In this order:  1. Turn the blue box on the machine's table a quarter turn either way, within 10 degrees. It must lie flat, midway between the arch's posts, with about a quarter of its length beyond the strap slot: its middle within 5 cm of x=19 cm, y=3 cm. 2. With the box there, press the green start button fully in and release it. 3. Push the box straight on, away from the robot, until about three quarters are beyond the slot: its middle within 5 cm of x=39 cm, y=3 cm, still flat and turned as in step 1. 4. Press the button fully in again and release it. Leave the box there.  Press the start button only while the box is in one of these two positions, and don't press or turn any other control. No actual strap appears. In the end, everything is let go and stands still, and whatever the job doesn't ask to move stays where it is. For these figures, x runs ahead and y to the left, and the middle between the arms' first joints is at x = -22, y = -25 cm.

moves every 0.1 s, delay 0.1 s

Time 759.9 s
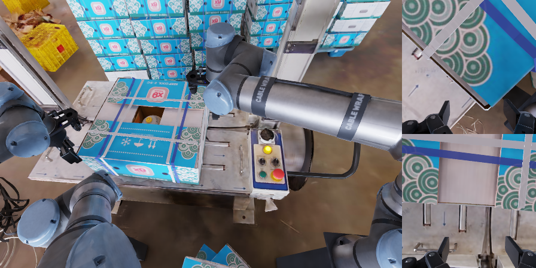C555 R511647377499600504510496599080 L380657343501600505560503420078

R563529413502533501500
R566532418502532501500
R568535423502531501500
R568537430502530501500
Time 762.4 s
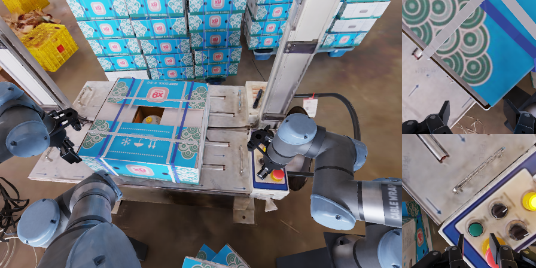C555 R554674327501600509572493569040 L380657343501600505560503420078

R500510501500500500460
R500510501500500500474
R500509501500500500488
R500508501
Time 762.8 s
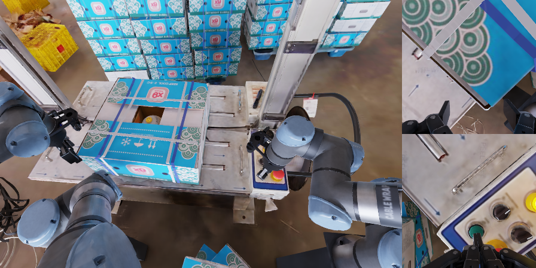C555 R554676327501600509572493569001 L380657343501600505560503420078

R500507501
R501507501
R501506501
R501506500
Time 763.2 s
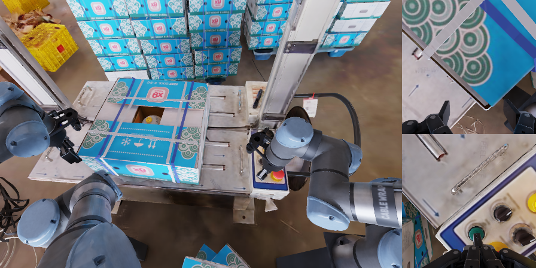C555 R554678327500600509572493569000 L380657343501600505560503420078

R500505500
R500505500
R500505500
R500505500
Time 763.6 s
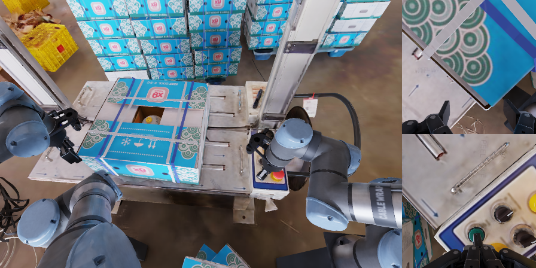C555 R554679327500600509572493569000 L380657343501600505560503420078

R500505500
R500505500
R500505501
R500504501
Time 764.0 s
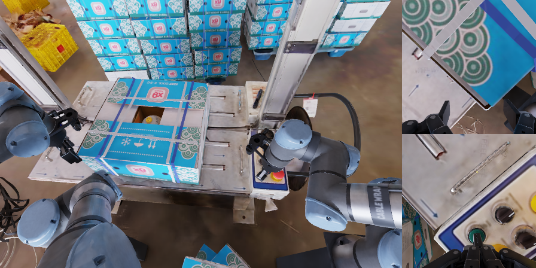C555 R554680327500600509572493569000 L380657343501600505560503420078

R500504501
R500504500
R500504500
R500503500
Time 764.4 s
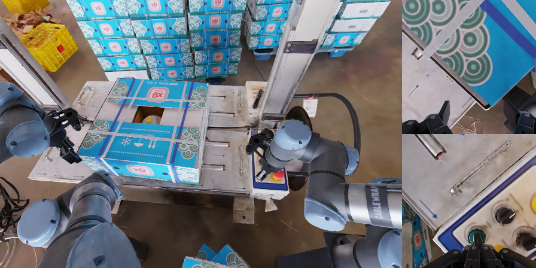C555 R554681328500600509572493569000 L380657343501600505560503420078

R501502500
hold
hold
hold
R500501500
R500502500
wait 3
